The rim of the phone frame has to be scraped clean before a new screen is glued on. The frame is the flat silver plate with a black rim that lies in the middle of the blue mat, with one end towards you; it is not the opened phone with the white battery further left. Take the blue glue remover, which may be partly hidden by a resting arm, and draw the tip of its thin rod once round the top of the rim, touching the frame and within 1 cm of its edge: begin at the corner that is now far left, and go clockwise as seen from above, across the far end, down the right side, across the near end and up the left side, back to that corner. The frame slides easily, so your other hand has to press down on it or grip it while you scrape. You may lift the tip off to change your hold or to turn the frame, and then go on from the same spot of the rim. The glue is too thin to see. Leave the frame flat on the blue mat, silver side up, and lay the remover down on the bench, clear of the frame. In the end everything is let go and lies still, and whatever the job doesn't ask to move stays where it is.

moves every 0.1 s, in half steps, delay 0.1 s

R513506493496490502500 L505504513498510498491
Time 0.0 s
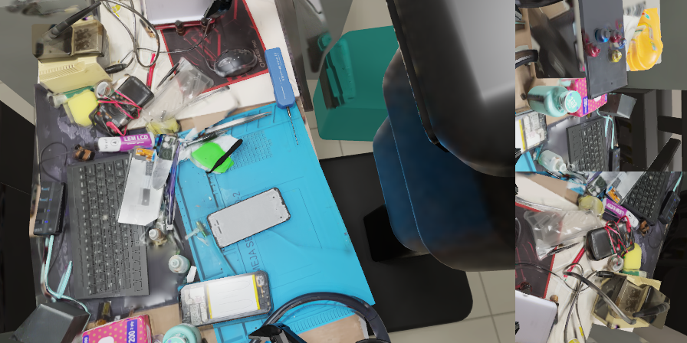C574 R467667380450581471447498585106e574623371 L494668221417556501499498600107e619609223

R524510486494482503500 L509510527496520496491
R554526479488466503492 L519520554493538489472e491490409
R576536465481450504492e549452535 L527528575491554485476e479490385
R590546469482446502489e541446548 L530528585489564485461
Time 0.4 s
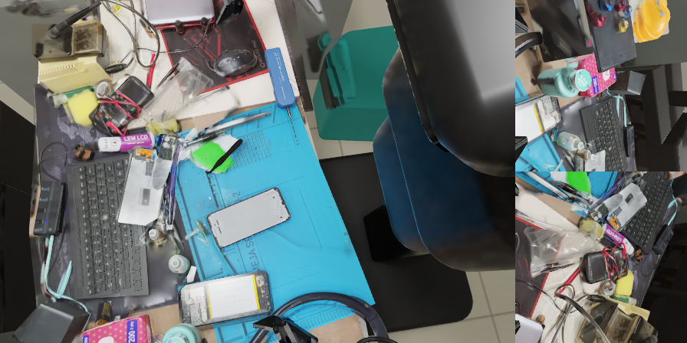C574 R475670373455574450427502568100e578619373 L498672231424562518524501597081e617608212

R593546471484444502493 L527528587489564485473
R592546465480442502490 L527528587489564485461
R590546463480442502493 L525524587489562487473
R584544464479444504490 L524524585489562487462
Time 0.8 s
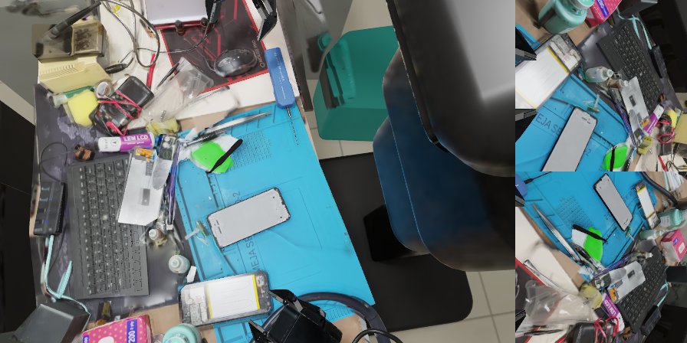C574 R493678365480564426405505531089e579614380 L504679248447573543565502576036e605611193

R582542462479442506493 L524526585491562487474
R576540462479444506490 L514518562493544491480
R572538461479444506494e436508534 L508512541494530495491
R551528471485460505494e446498535 L502506520498516498500
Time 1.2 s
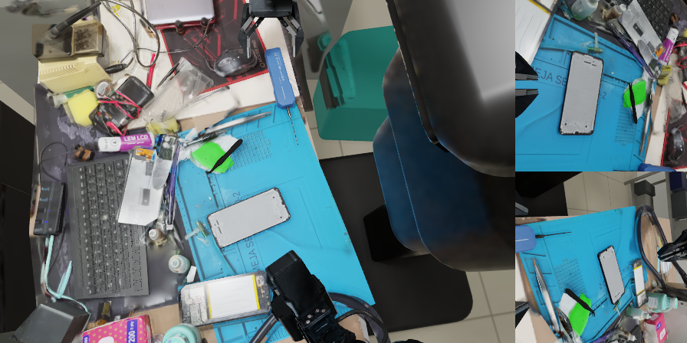C574 R510685357510551415401501489079e572615385 L509683262469578554586500551004e590616186

R538520484492472501500 L500504504
R517510492496486500500
R502504496e489498509
Re495494510
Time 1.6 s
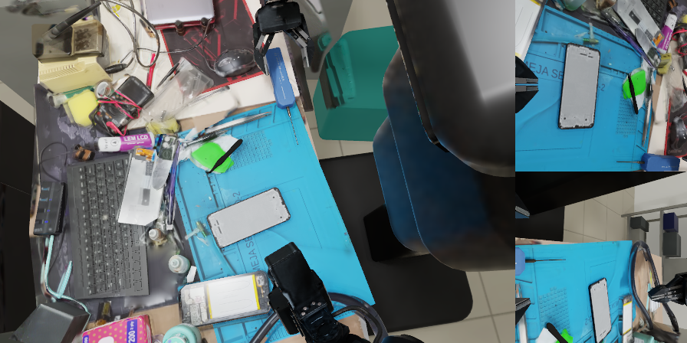C574 R514688354520548415403500477076e566615388 L508683262470578554587500549002e588617185

hold
hold
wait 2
R501514490500500500492 L491508511504500502500
R502528480500498500492 L480514520508500505500
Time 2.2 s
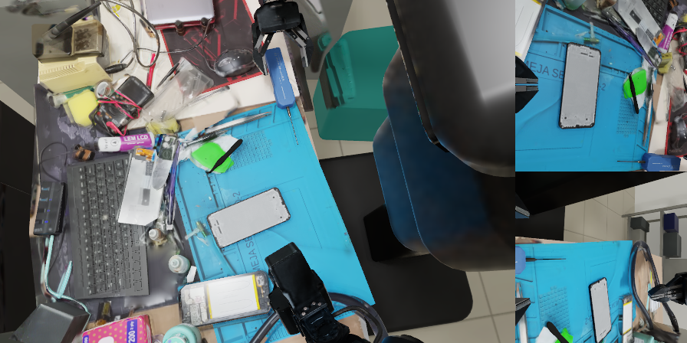C574 R515689355520549415403500477074e564616388 L508684263470578555588500548002e587618186

R501544466500498500483 L460532540517498510500
R500556458498498502487e463526484 L444544559523498514500
R498550464498498502489e459522486 L439556564525498513500
R500542482500496500495 L435556568527500515500
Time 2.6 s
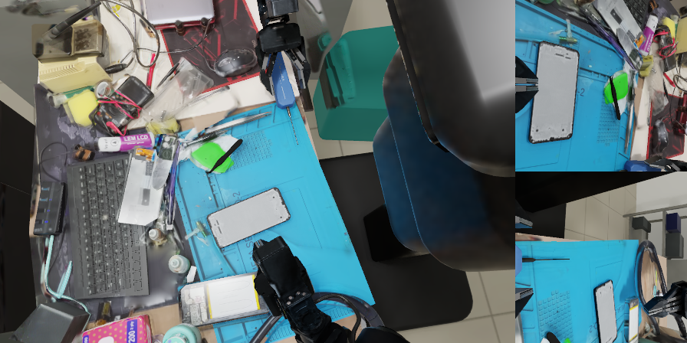C574 R517699348522548415403500475057e560620385 L499691274463565566587500548002e584623193

R493532489 L446556557517498510500
R495530489 L457556552510498503500
R493516493 L481542530
R492504495 L500536504
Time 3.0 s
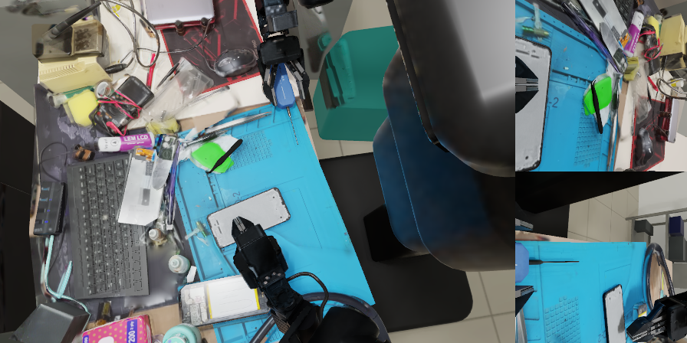C574 R516705347522548415403500475055e555623382 L490701284460557572587499549002e578630202

R496500498 L511530489
R498500498 L511522489
L511522489
L511520491
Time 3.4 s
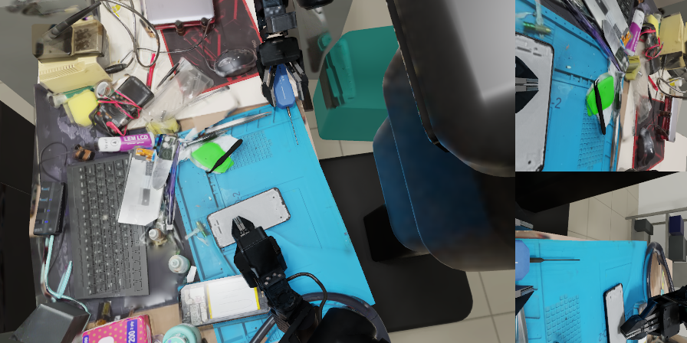C574 R516705346522548415403500475055e555623382 L491703283459555573587501549002e577631203

L511520491494500495500
L511520491494500495500
L511520491494500495500
L511520489496498496500
L511520489496498496500
L511520491496500496500
L511520491494500495500
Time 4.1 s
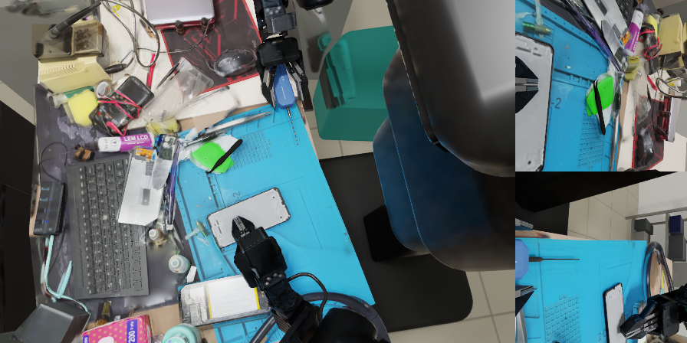C574 R516705346522548415403500475055e555623382 L491703283459555573587501549001e577631203

L511520489494500495500
R500502500500500500494 L511520489494498495500
R500502498500500500494 L511520489494498495500
R500502498500500500460 L511520491496500496500
R500500500500500500460 L511520491496500496500
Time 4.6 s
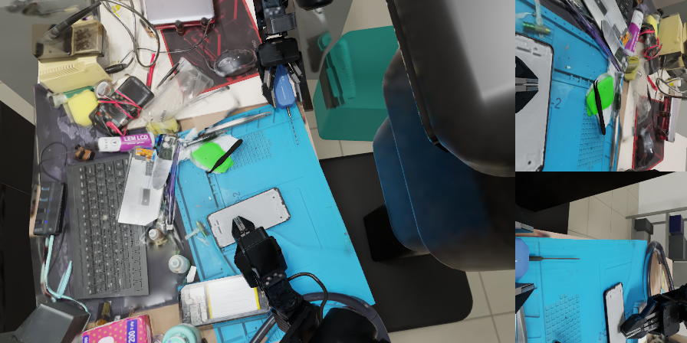C574 R516705346522548415403500475039e554624382 L491703283459555573587501549001e577631203

R500500500500500500461 L511520489494500495500
R500500500500500498462 L511520489494498495500
R500500500500500500462 L511520489494498495500
L511520489497500494500
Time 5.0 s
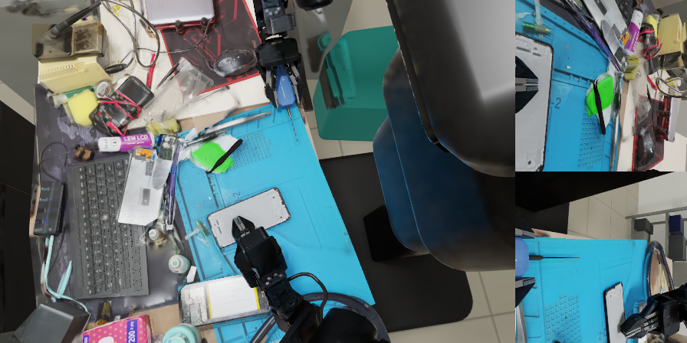C574 R516705346522548415403500475039e552624381 L491703283458555573587501549001e577631203

R502500500486500497490 L511520489497500494500
R502498500473500491490 L509520489494500495500
R496496504494500495490 L511522487494498495500
R489488505516500502490 L514526485494498495500
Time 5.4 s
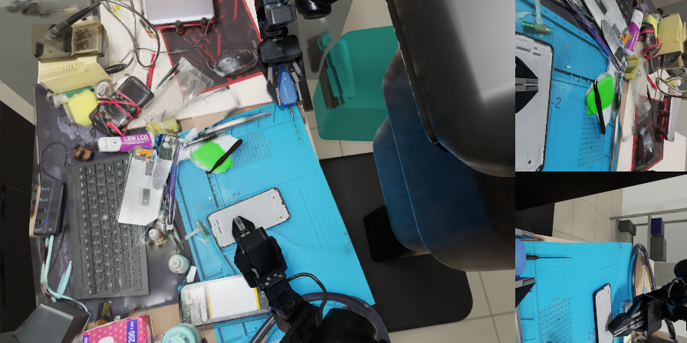C574 R516703346523538410403499474038e547626379 L491703283459555573588501548001e577631203

R500500500500500500490 L500500500500500500500
R500500500500500500490
R489510485504504496490
R488498497 L500504498
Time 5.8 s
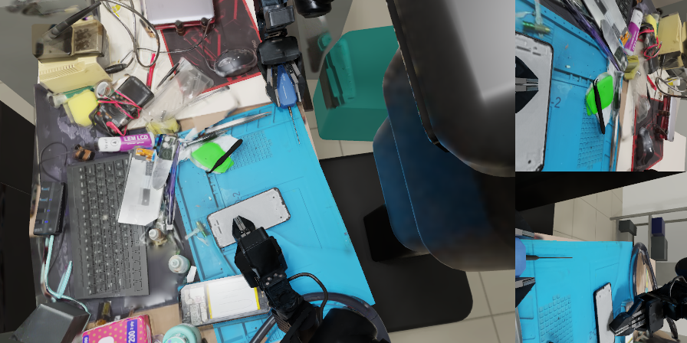C574 R516704346523540411403501475039e548626380 L491703283459554573588501548001e577631203

R496494502 L500504498
R504496504 L502504498
R500498504 L502504498
hold
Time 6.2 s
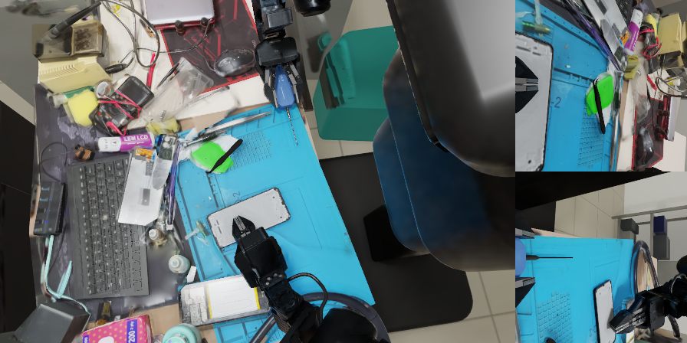C574 R515703345523541411403500475038e550625381 L491703283459554573588501548001e577631203

hold
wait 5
R500484500508500503490 L505508494
R500468498516500506490 L507514493
R510436497520496524490 L511518489
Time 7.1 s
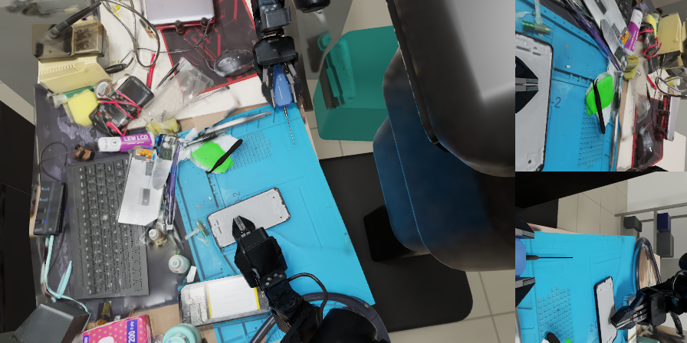C574 R513700345520546414403499477038e557621384 L491703283459554574588501548001e577631203

R515412493520492542490 L513524487
R495408469520488556490 L514526485
R471418445520486564490 L516528485
R459440429515482570490 L516528485494498495500
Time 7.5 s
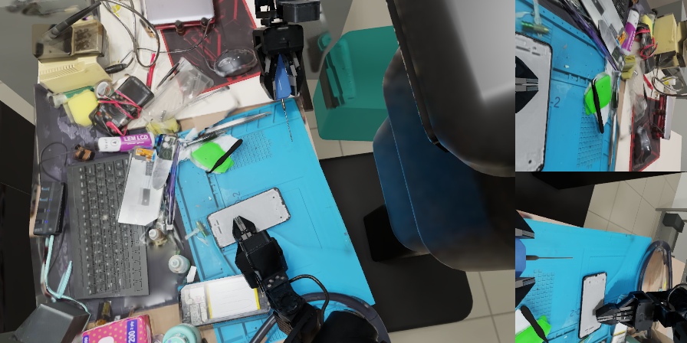C574 R510684339506564424412467466038e573612387 L491703283458552575588502548001e577631203

R457460433513480572490 L516526485494498495500
R454474437511476569490 L516526485495498493500
R450478441511474569490 L514526485495500493500
R445480444511470567490 L514526485495500493500
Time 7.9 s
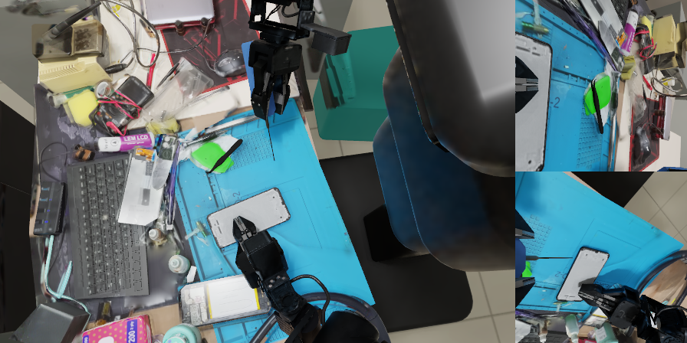C574 R503680327486570430447435446038e579616377 L491703283457551574587502548001e577631203

R443482448509468567490e485526472 L514526485495500493500
R437486447509464565490e478512502 L514526485495498493500
R450492443514456564490 L514526485495498493500
R453496429512452562490 L516526485495498493500
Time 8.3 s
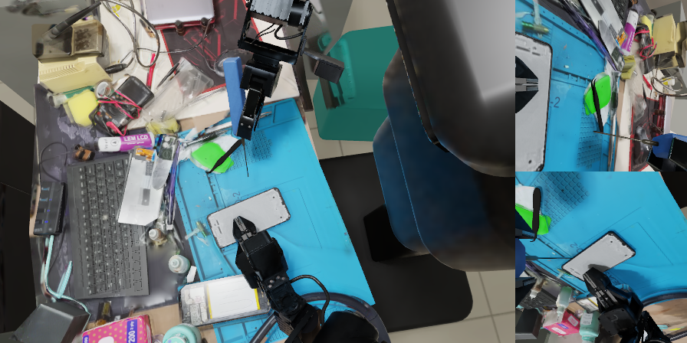C574 R492679318472566431496427432038e576620374 L491703283458551575588502548001e577631203

R458502419510450557490e450494557 L516526485495500493500
R468514418511450551490e436494560 L514526485495500493500
R477528425511452545490 L514526485494498495500
R485532448507466529490 L514526485494498495500
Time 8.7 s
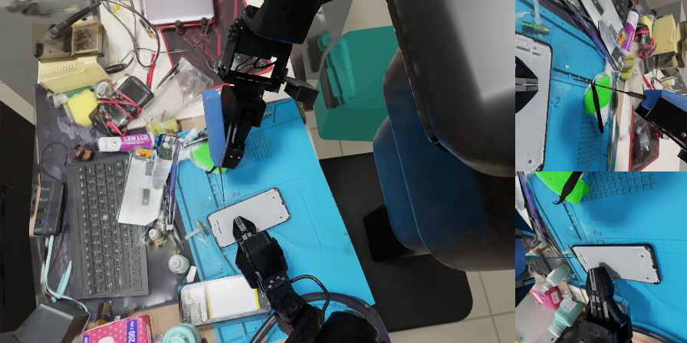C574 R483682304471562427545442432038e567620380 L491703283458551575588502548001e577631203

R489530467504480517490 L514526485495500493500
R491518485501492508490 L513526487495500493500
R499504492 L513526487495500493500
L514526485495498493500
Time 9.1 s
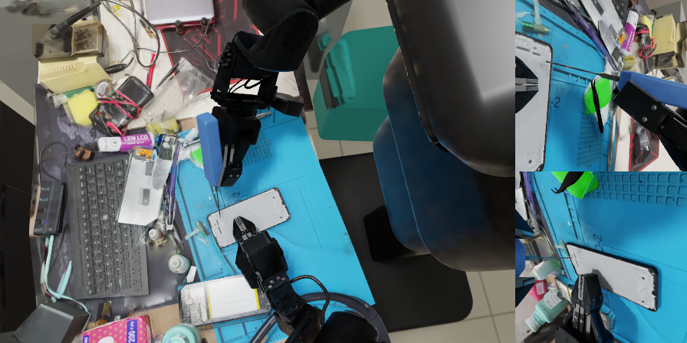C574 R482687300473561426554446436038e561622382 L491703283458551575588502548001e577631203

L514526485494498495500
L513526487494498495500
L513526487495500493500
L513526487495500493500
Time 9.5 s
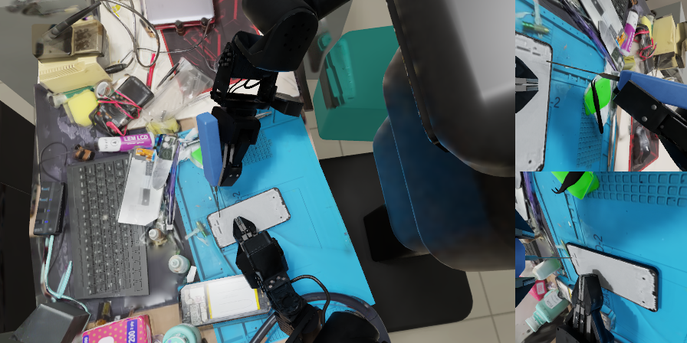C574 R482686300473561425555446436038e561622382 L491703283457551575587502548001e577631203

L514526485495500493500
L514526485495498493500
L513526487495498493500
R501500492 L513526487494498495500
R502500484 L513526487494500495500
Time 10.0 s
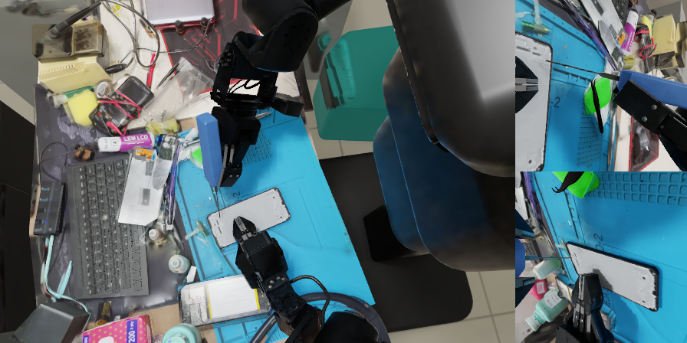C574 R482686300473561425555446436038e561622382 L491703283458551575587502548001e577631203

R501500468 L514526485495500493500
R501502454 L514526485495500493500
R501500448 L513526487495498493500
R501502448 L513526487495498493500
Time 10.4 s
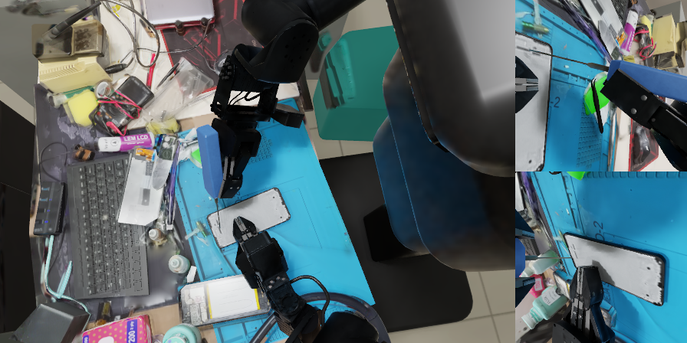C574 R482687292473561426555446436038e560624378 L491703283458551575588502548001e577631203

R502504462 L514526485495498493500
R501506474 L514526485495498493500
R501510492 L513526487495500493500
R500508498 L513526487493500493500
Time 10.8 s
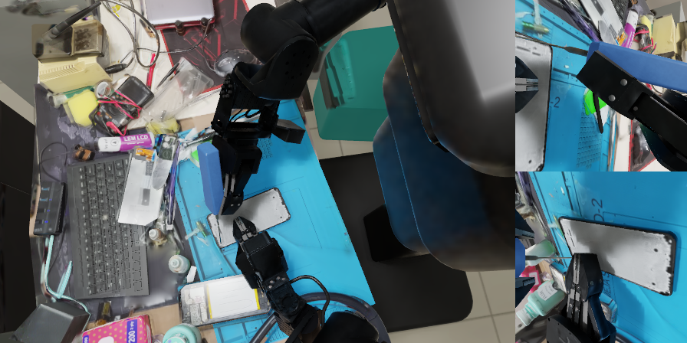C574 R482688287473561425555446436038e559626375 L491703283458551575588502548001e577631203

R502506500 L514526485492498495500
Re495498508 L514526485494498495500
Re495498508 L513526487495498493500
L513526487495500493500
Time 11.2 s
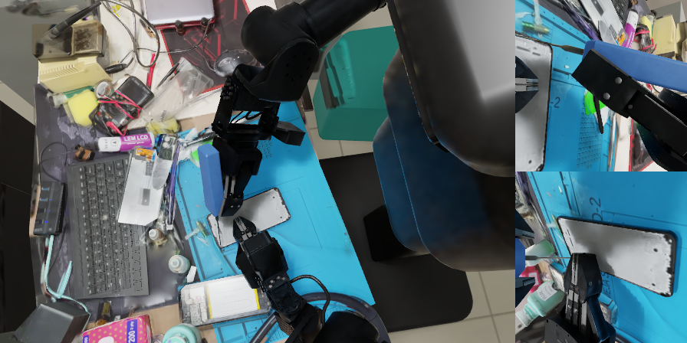C574 R483689287473560425555446436038e559626375 L491703283457551574587502548001e577631203

L514526485495500493500
L514526485495500493500
L514526485495498493500
L513526487495498493500
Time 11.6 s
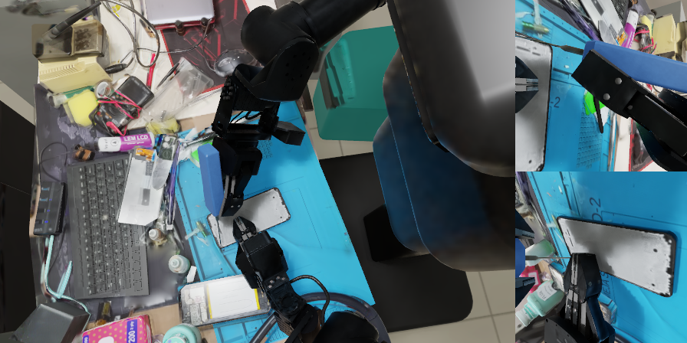C574 R483689287473560425555446436038e559626375 L491703283458551575588502548001e577631203

R498502502 L513526487495498493500
R496502502 L514526485494500495500
R493502507 L514526485494500495500
R493502511 L513526487495498493500
R490502519 L513526487495498493500
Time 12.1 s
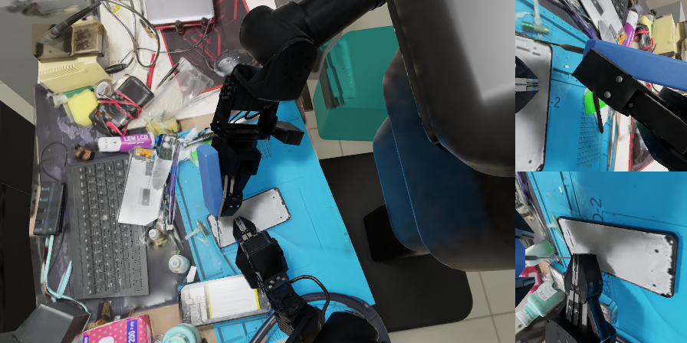C574 R482689287473560425555446437038e558626376 L491703283458551575588502548001e577631203

R488502523 L514526485495498493500
R485502527 L514526485495498493500
R485502527 L513526487495500493500
R485502529 L513526487495500493500
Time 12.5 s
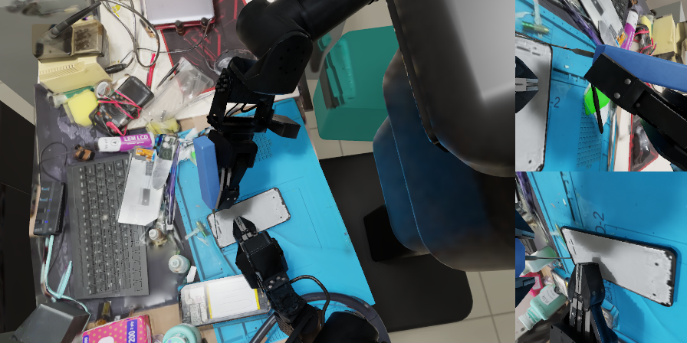C574 R480689291473560425555445437038e557625378 L491703283458551575588502548001e577631203

R487502529 L514526485495498493500
R487502529 L514526485494498495500
R487500529 L513526487494498495500
R487502529 L513526487493500493500
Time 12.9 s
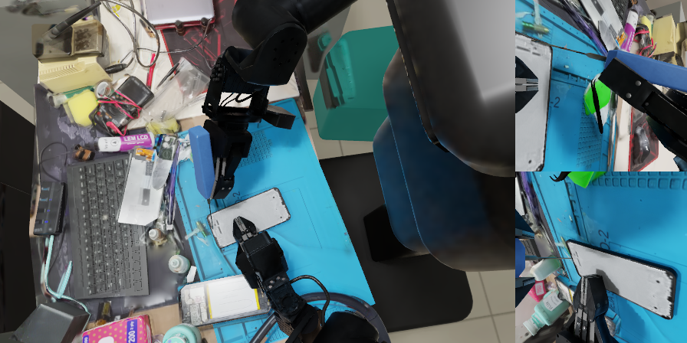C574 R478689296473560425555446436038e556624380 L491703283457551575587502548001e577631203

R487502527 L514526485493500493500
R490502521 L514526485495500493500
R492500519e490492515 L513526487494498495500
R501500514e496490516 L513526487494498495500
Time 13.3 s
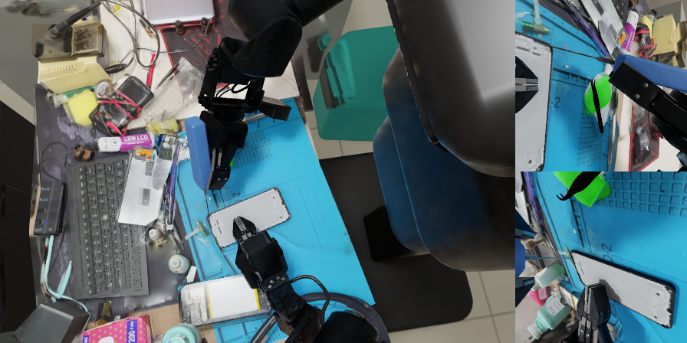C574 R476689300473560425555445436038e556623382 L491703283458551575588502548001e577631203

R509500511 L514526485495500493500
R519500508 L514526485495500493500
R525502511 L514526485495498493500
R527502511 L513526487494498495500
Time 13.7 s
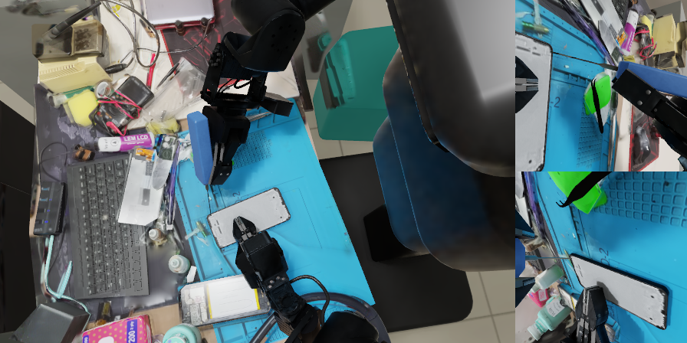C574 R478689302472560425555446436038e557621384 L491703283458551575588502548001e577631203

R529502511 L513526487494498495500
R529500511 L514526485495500493500
R529500511 L514526485495500493500
R527502511 L513526487495500493500
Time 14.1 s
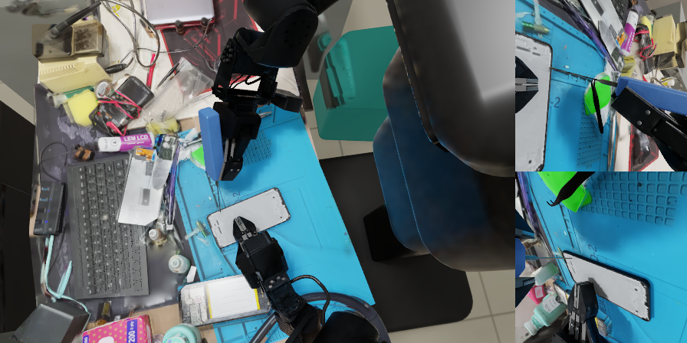C574 R483689304472560425555446436038e561619386 L491703283458551575588502548001e577631203

R527502513 L513526487495498493500
R529502513 L514526485495498493500
R529502513 L514526485495498493500
R529502511 L513526487494500495500
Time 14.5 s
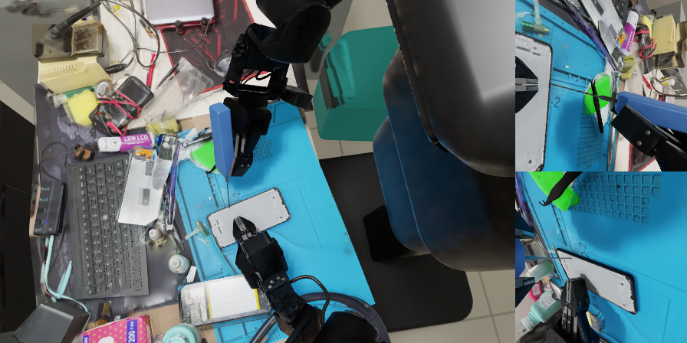C574 R488689306472560425555446436038e564616388 L491703283458551575588502548001e577631203

R529500511 L513526487494500495500
R525500509 L514526485495498493500
R519502508 L514526485495498493500
R512502505 L513526487495498493500
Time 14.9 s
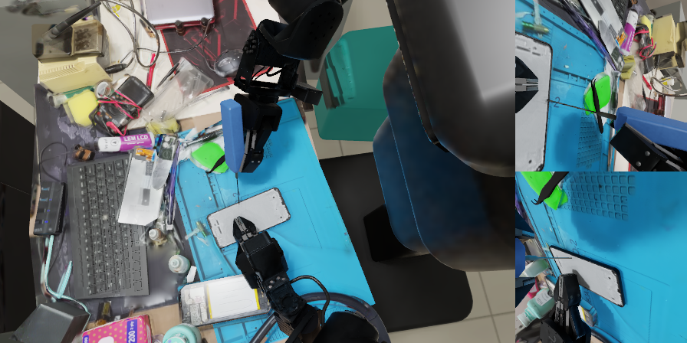C574 R492689308472560425555446436038e567614390 L491703283458551575588502548001e577631203

R506500503 L513526487493500493500
L513526487493500493500
L514526485494498495500
L514526485494498495500
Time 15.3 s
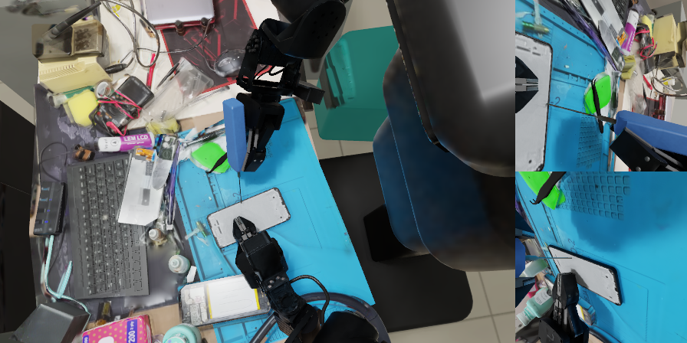C574 R492689308472560425555446436038e568613390 L491703283458551575588502548001e577631203

L513526487494500495500
L513526487495500493500
L514526485495500493500
L514526485495498493500
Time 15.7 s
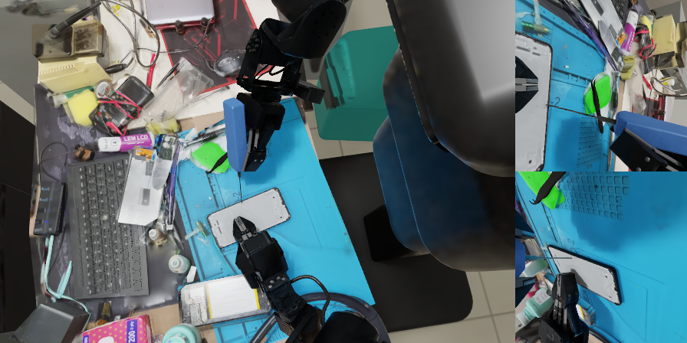C574 R493689308472560425555446436038e568613390 L491703283458551575588502548001e577631203

L513526487495498493500
R506502503 L513526487495498493500
R511504507 L513526487495500493500
R519502510 L513526487495500493500
R525502513 L514526485495498493500
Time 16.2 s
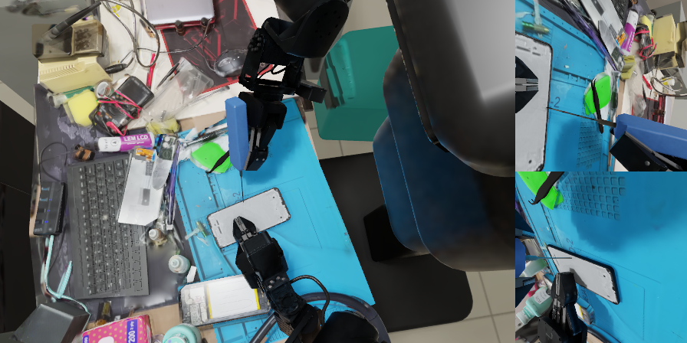C574 R494689309472560425555446436038e569612391 L491703283458551575588502548001e577631203

R527502511 L514526485494498495500
R527502511 L513526487494498495500
R529504511 L513526487495500493500
R529504511 L513526487495500493500
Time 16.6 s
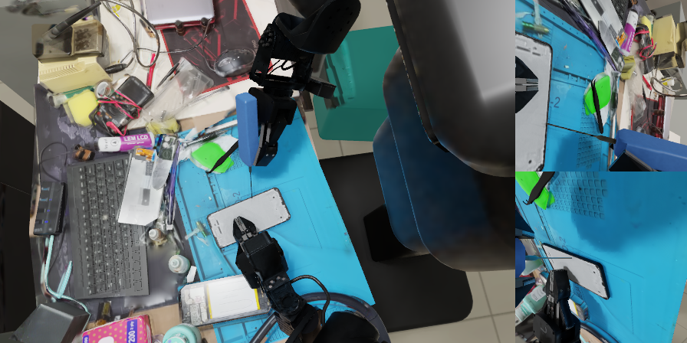C574 R499689311472560425555446436038e572608392 L491703283458551575588502548001e577631203

R529502511 L514526485495498493500
R529502513 L514526485495498493500
R529502513 L513526487495498493500
R529502511 L513526487494500495500
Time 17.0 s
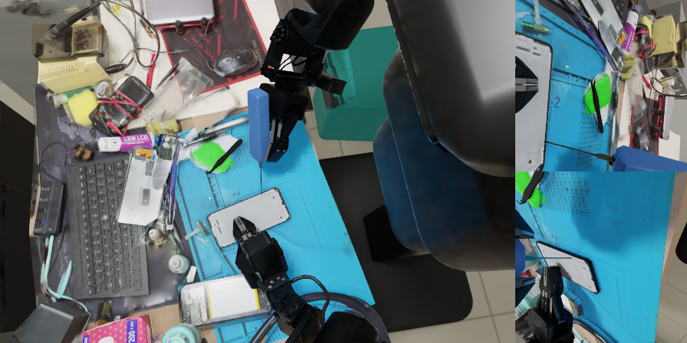C574 R504689313472560425555446436038e575605393 L491703283458551575588502548001e577631203

R529502511 L513526487494500495500
R527502511e505480513 L514526485495498493500
R523502510e503482512 L514526485495498493500
R519504506 L513526487493498493500
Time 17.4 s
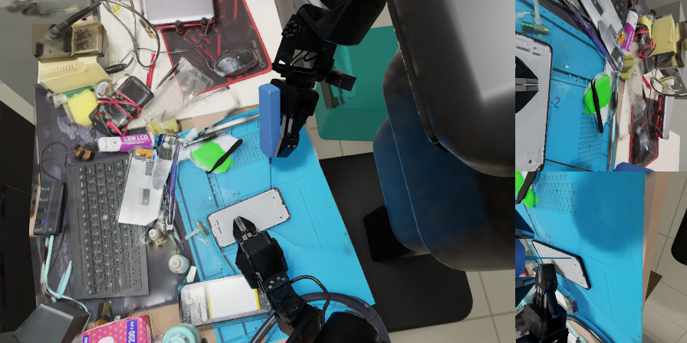C574 R508689315472560425555446436038e577602395 L491703283458551575588502548001e577631203

R514502497 L513526487493498493500
R511502493 L513526487494500495500
R514502483 L514526485494500495500
R516502478 L514526485495500493500
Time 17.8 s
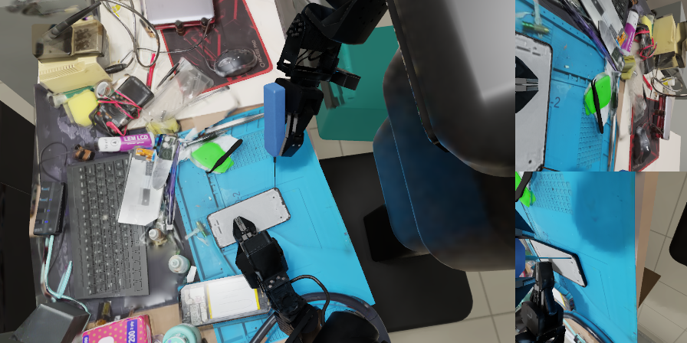C574 R510689315472560425555447436038e578601395 L491703283458551575588502548001e577631203

R517502474 L513526487495498493500
R513502473 L513526487495498493500
R513502471 L514526485495498493500
R511502473 L514526485495498493500
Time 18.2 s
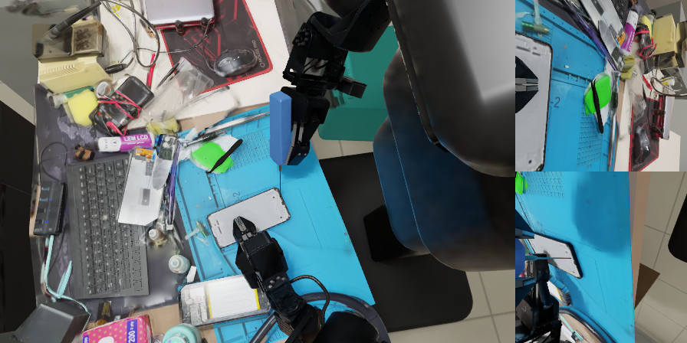C574 R513689310472561425555446436039e579602393 L491703283458551575588502548001e577631203

R513502473 L513526487495500493500
R511502473 L513526487495500493500
R513502473 L514526485494498495500
R511500473 L514526485494498495500
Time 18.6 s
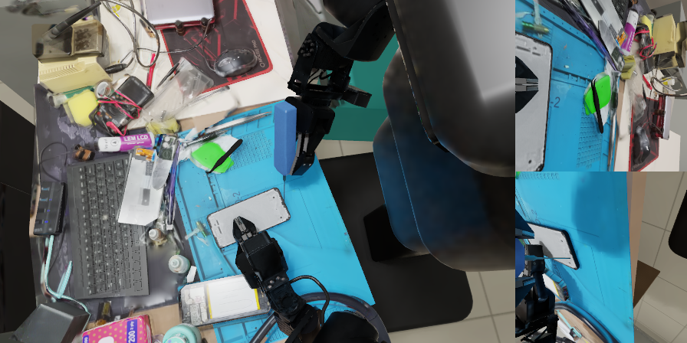C574 R515689305472561425555446436039e580603391 L491703283458551575588502548001e577631203

R508500479 L515526487495498493500
R508500483 L513526487495500493500
R497500488 L513526487495500493500
R489500489 L513526487495500493500
